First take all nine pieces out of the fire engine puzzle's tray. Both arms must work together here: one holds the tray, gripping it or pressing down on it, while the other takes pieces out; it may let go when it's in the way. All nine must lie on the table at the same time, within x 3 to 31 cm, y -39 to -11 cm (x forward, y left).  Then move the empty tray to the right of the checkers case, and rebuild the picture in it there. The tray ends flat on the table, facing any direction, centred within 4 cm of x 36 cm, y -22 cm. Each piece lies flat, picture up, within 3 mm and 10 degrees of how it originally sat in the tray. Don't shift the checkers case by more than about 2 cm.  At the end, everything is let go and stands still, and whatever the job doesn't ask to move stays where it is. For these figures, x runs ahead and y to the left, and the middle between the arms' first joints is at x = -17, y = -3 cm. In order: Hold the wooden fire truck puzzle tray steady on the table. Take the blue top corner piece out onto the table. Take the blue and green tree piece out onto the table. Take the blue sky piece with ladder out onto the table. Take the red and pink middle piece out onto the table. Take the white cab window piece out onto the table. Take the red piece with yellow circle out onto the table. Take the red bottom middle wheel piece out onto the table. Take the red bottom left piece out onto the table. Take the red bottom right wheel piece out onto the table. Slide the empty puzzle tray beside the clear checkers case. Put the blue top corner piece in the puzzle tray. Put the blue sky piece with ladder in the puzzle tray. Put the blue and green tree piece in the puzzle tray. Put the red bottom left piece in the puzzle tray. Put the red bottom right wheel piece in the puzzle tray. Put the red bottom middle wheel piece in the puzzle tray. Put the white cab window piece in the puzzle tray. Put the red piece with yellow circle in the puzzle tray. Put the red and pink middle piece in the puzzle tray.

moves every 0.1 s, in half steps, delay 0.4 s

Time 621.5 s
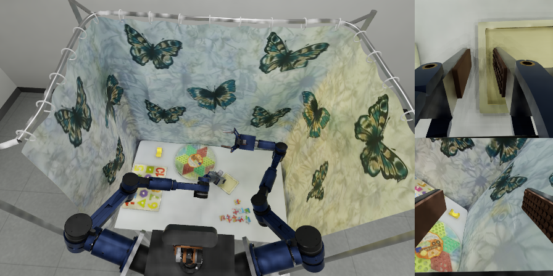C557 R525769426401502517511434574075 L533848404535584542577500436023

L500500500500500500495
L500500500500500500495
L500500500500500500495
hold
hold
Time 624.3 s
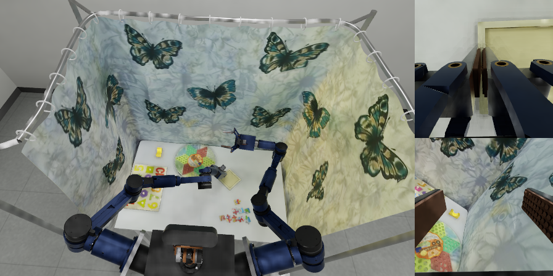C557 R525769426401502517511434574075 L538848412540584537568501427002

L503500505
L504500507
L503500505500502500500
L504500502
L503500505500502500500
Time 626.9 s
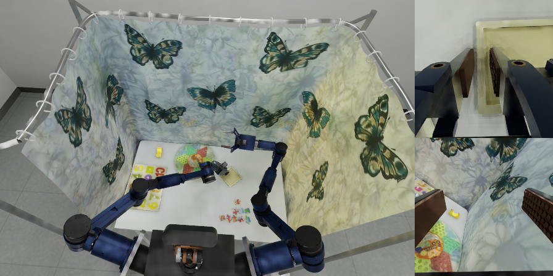C557 R525769426401502517511434574075 L541848417543584534561500421017

L498492501500500500505
L500488500500500500505
L499480503500500500520
L500474500500500500517
L499470503501500502511
L499482503
L501494502
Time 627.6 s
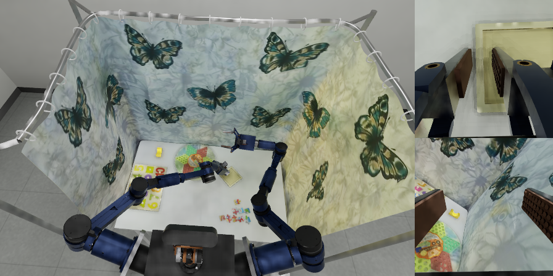C557 R525769426401502517511434574075 L542846416543584533561500421024

hold
hold
hold
L508502483502504499500
L529506438503510498500
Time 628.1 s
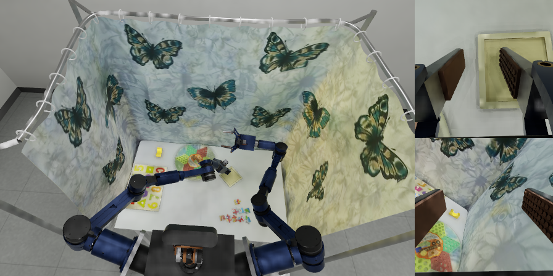C557 R525769426401502517511434574075 L542841417543584534561501421037

L553508387504520495500
L564500356505526492500
L556492359503524491500
L537490402502516492500
L514496460500506496500
L502500492
hold
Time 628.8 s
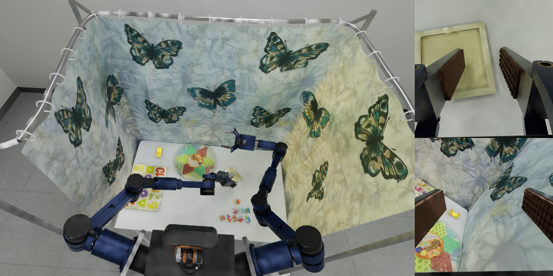C557 R525769426401502517511434574075 L553842392551581530549501413037

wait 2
L518512462502508499500
L559532374504524495500
L588536301505534490500
L573520322502528489500
L533506415500512493500
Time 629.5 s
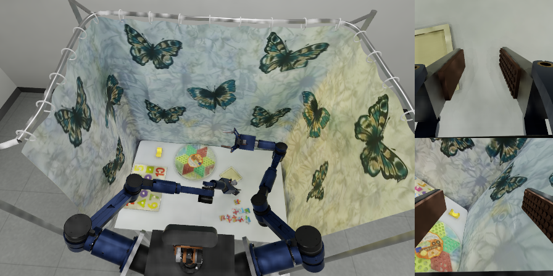C557 R525769426401502517511434574075 L557841383555579527544500410037

L505502482
hold
hold
hold
hold
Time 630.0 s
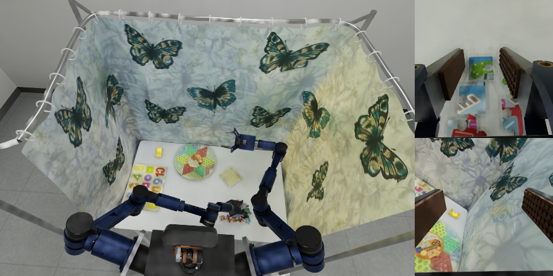C557 R525769426401502517511434574075 L571846351565574518527500404037

hold
L500502500
L499504498
L499504498
L500506500
L500506500
L500502500501500502495
L500500500501500502495
L500500500500500500495
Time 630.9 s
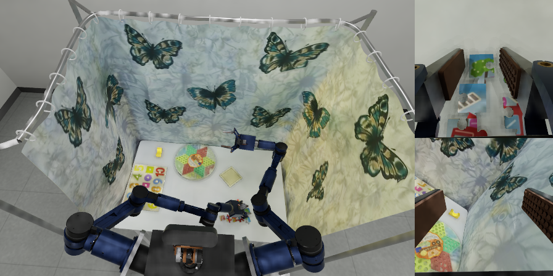C557 R525769426401502517511434574075 L571847351565574518527500404037

L500500500500500500495
L500500500500500500495
L500500500500500500495
L500500500500500500495
hold
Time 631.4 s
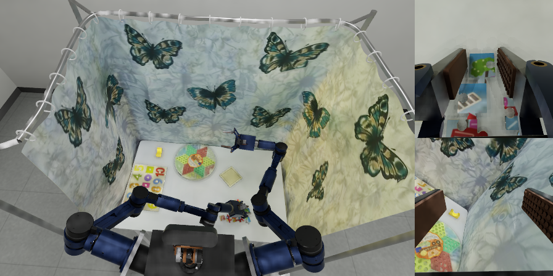C557 R525769426401502517511434574075 L571848351565574519527501404032

hold
hold
hold
hold
L500502500
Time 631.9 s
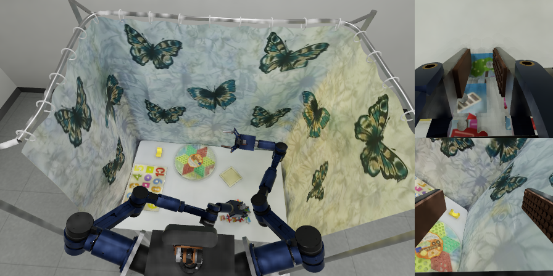C557 R525769426401502517511434574075 L571848351565574519527501404023

L500504500
L500504500
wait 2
L500500500500500500495
L500500500500500500495
L500500500500500500495
L500500500500500500495
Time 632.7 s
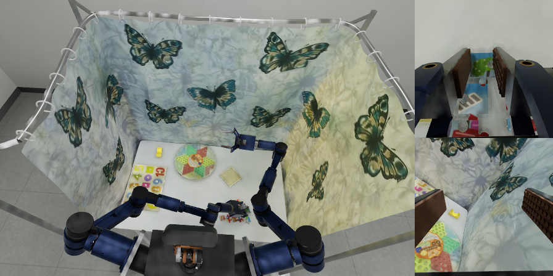C557 R525769426401502517511434574075 L571848351565574519527501404023

L500500500500500500495
L500500500500500500495
L500500500500500500495
L500500500500500500495
L500500500500500500495
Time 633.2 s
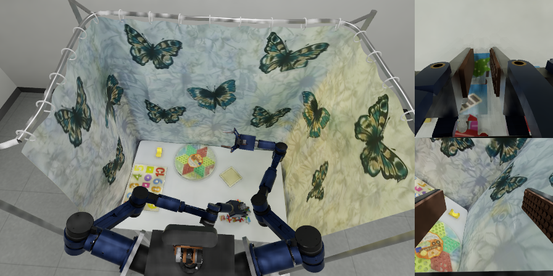C557 R525769426401502517511434574075 L571848351565574519527501404016

L500500500500500500495
L500500500500500500495
hold
hold
hold
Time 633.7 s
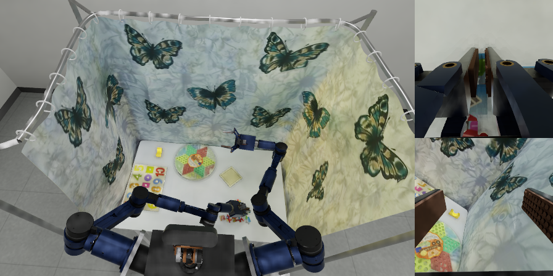C557 R525769426401502517511434574075 L571848351565574519527501404004

hold
L500500500500500500508
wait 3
L500500500500500500538
L500498500500500500538
L500494500500500500530
L500490500500500500510
L500492500
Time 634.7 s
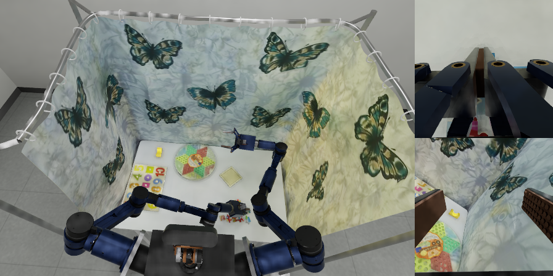C557 R525769426401502517511434574075 L571848351565574519527501404004

L500498500
hold
hold
hold
L501500497
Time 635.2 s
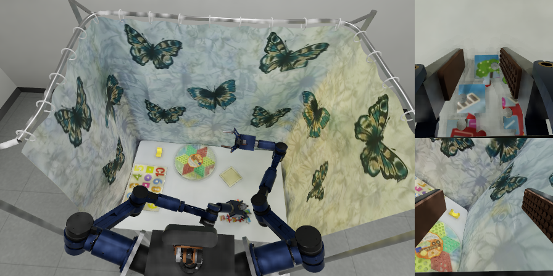C557 R525769426401502517511434574075 L571847350565574518527501404038

L501502494
L501502494
L501502494
L500502496
L501502497
L500504500
L500504500
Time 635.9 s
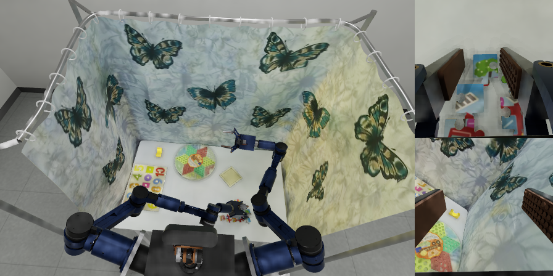C557 R525769426401502517511434574075 L571847350565574518527501404038

L500502500500502500495
L502500499500502500495
L500500500500500500495
L500500500500500500495
L500500500500500500495
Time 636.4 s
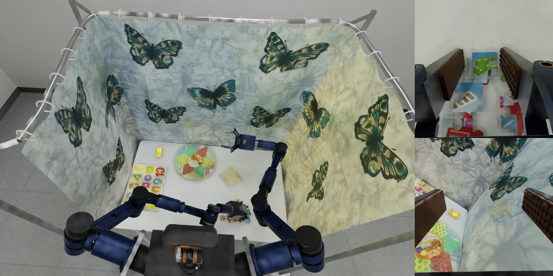C557 R525769426401502517511434574075 L571848349565574519527501404037

L500500500500500500495
L500500500500500500495
L500500500500500500495
hold
hold
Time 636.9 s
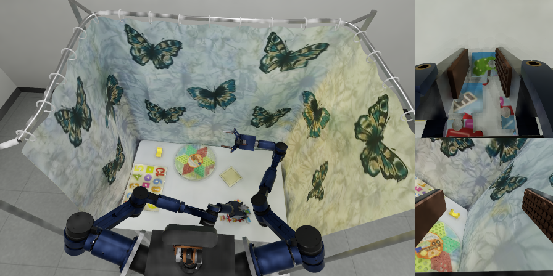C557 R525769426401502517511434574075 L571848349565574518526501404028

hold
hold
L500502500
L500504500
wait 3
L500502500500500500495
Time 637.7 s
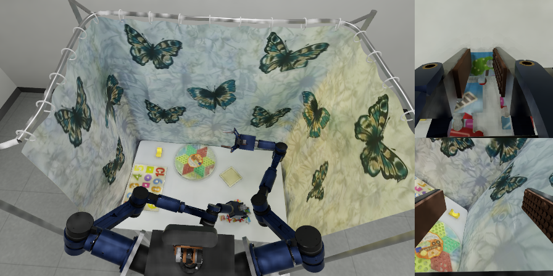C557 R525769426401502517511434574075 L571848350565574518526501404023

L500502500500500500495
L500500500500500500495
L500500500500500500495
L500500500500500500495
L500500500500500500508
hold
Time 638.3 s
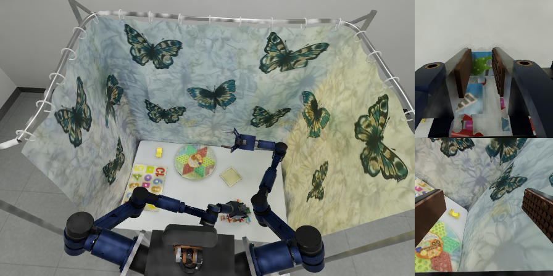C557 R525769426401502517511434574075 L571848350565574518526501403021

hold
hold
hold
L500494500
L500488500
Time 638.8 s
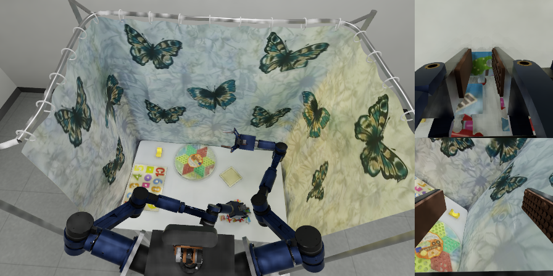C557 R525769426401502517511434574075 L571848350565574518526501403021

L495488510500498500500
L494492523500496500500
L492494529500494500500
L491494527
L490494528500496500500
L491492527500494500500
L491494527
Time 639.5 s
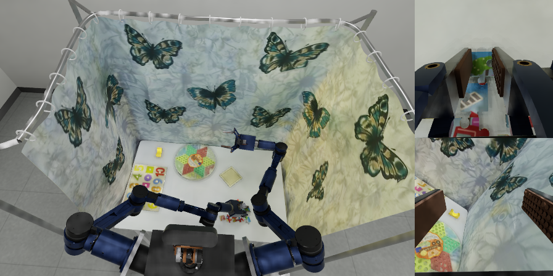C557 R525769426401502517511434574075 L570846352564574519528501404021

L491494527500496500500
L492496529500494500500
L491498527
L491498527500496500500
L491498530500494500500
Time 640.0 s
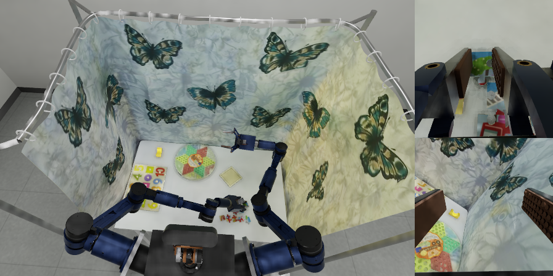C557 R525769426401502517511434574075 L568845359563574522532500405021

L492500529
L491500527500496500500
L490498528500494500500
L491498527
L493500526500496500500
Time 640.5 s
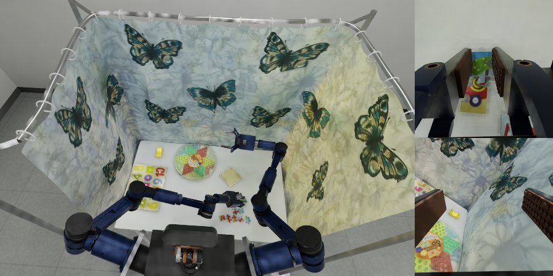C557 R525769426401502517511434574075 L566844366563574524536500407021

L491500527500494500500
L491498527500494500500
L491498527
L491500527500496500500
L491500530500494500500
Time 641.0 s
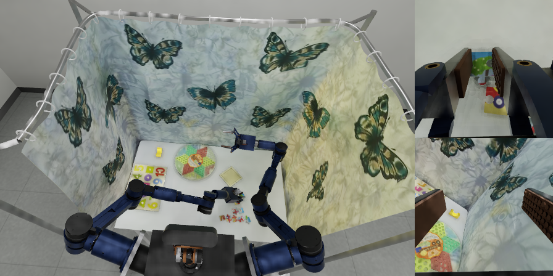C557 R525769426401502517511434574075 L563844373561574527540500408021

L491500527500494500500
L492500524
L491500527500496500500
L491498530500494500500
L491500527
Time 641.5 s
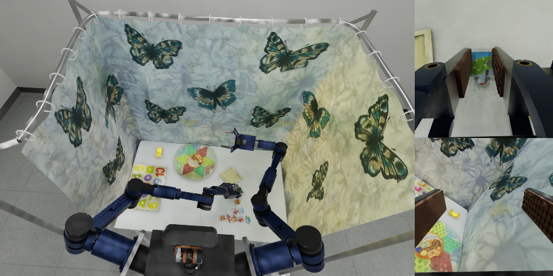C557 R525769426401502517511434574075 L561844380560574530544500410021

L491500527500496500500
L490500528500494500500
L491500527500494500500
L491500527
L493500526500496500500
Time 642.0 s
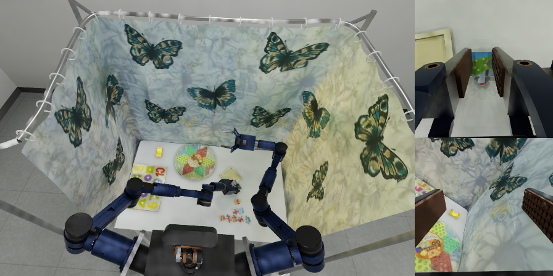C557 R525769426401502517511434574075 L559844387559574532547500412021

L493500526500494500500
L493500526
L491500527500496500500
L490500528500494500500
L491500527500494500500
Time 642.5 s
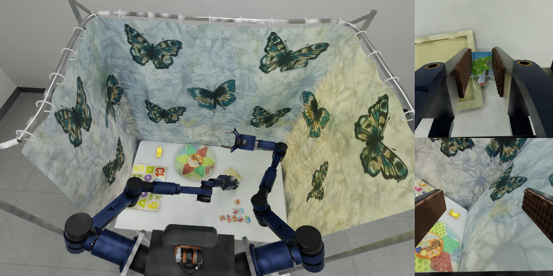C557 R525769426401502517511434574075 L556844394557574535551500414021

L491500527
L491502527500496500500
L492500524500494500500
L494500520
L494502520500496500500
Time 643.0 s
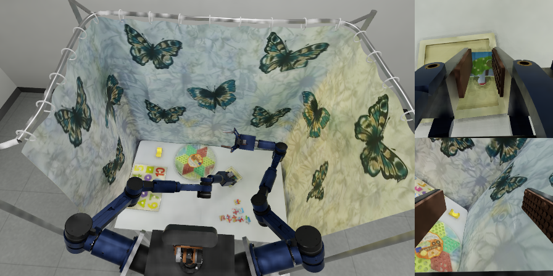C557 R525769426401502517511434574075 L554844402556574537555500417021

L494502520
L495502518500496500500
L495500518
L495500515
L497500514500498500500
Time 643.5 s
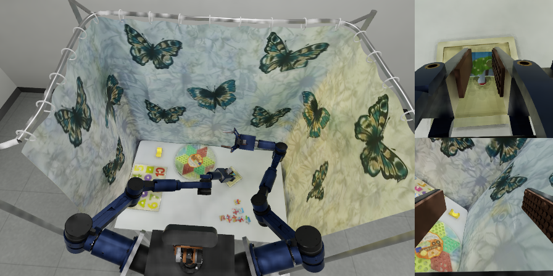C557 R525769426401502517511434574075 L552845408554574539558500419021

L498502511
L497502509500498500500
L497500509
L497500509
L498500508500498500500
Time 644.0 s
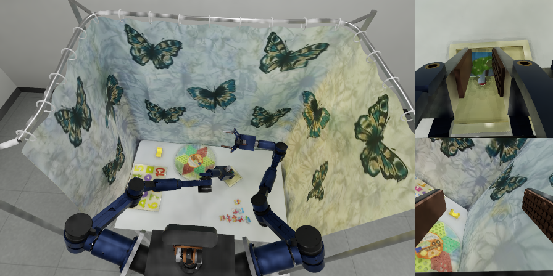C557 R525769426401502517511434574075 L550845412553574540560500420021

L498500508
L499500506
L499500506
L499500506500498500500
L499500506
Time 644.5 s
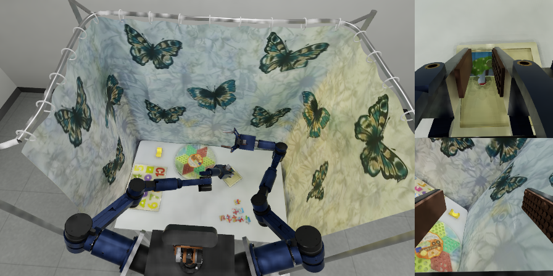C557 R525769426401502517511434574075 L550845414553574541561500421021

L499500503
L498500504
L499500506
L499500506
L499502503
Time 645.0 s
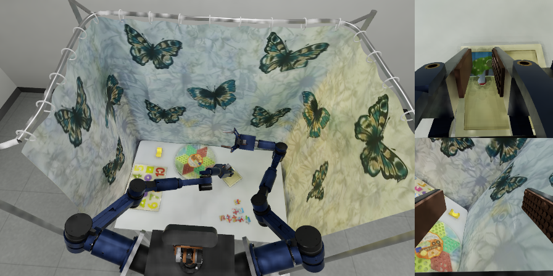C557 R525769426401502517511434574075 L549845416552574542562500422021

L500504500
L499506498
L500506500
L500504500
hold
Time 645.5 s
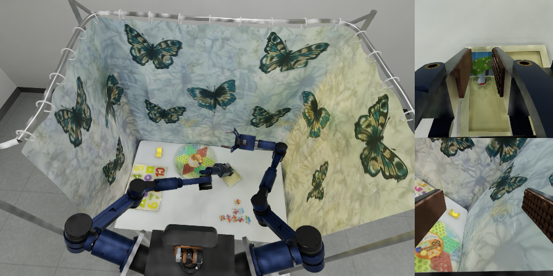C557 R525769426401502517511434574075 L549845417552574542562500422021

hold
hold
hold
L502502499
L503504501
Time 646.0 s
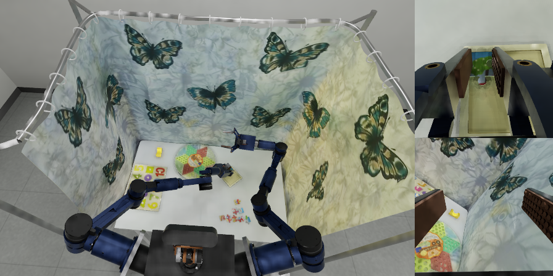C557 R525769426401502517511434574075 L549846417552574542562501422021

L503504501
L503504501
hold
hold
hold
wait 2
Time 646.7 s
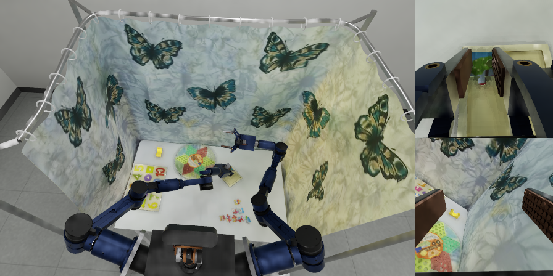C557 R525769426401502517511434574075 L550847417552574542562501422021

L502500499500498500518
L502500499500498500518
L502500499500500500513
hold
hold
hold
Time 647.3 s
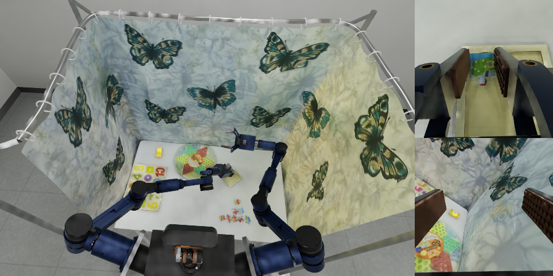C557 R525769426401502517511434574075 L550847417552574542563500422031

hold
L499498498
L498494501
L493496512503500501500
L488500522505500504500
L485500524506500506500
L491498515
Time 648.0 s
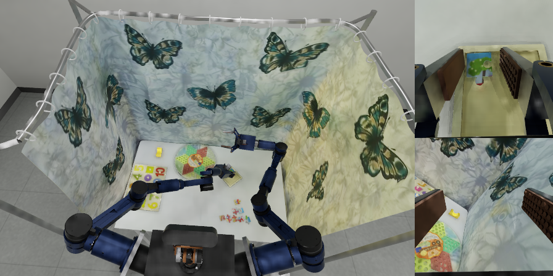C557 R525769426401502517511434574075 L550847416552574542563500422038

L496504505
L498510501
L497508507
L498502511
L495500515
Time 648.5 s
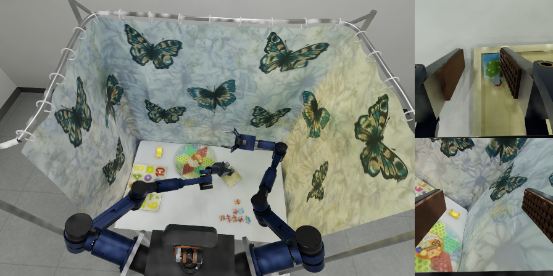C557 R525769426401502517511434574075 L547847420550574545563505422038

L495500515
L498496508
L498492501
L501492490
L500494486
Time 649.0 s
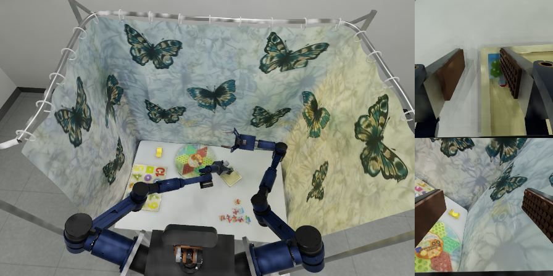C557 R525769426401502517511434574075 L547848423550574545562505422038

L502496482499502498500
L500496486
L499496487499500498500
L500496486
L500496488
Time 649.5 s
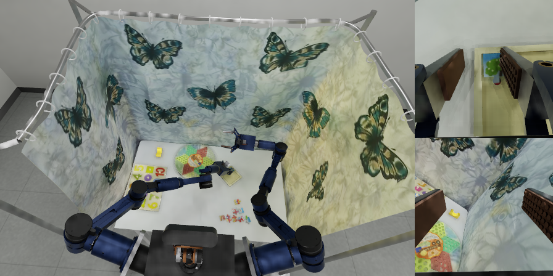C557 R525769426401502517511434574075 L547846421551574544562504422038

L501498490499500498500
L501498490
L500498493
L500498493
L500498493
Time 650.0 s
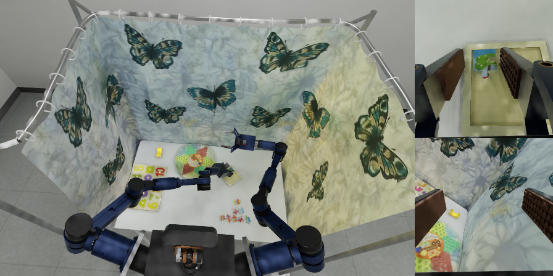C557 R525769426401502517511434574075 L547845417552574543562503422038

L500498493497500499500
L500498496
L500498496
L500498496
L501500497
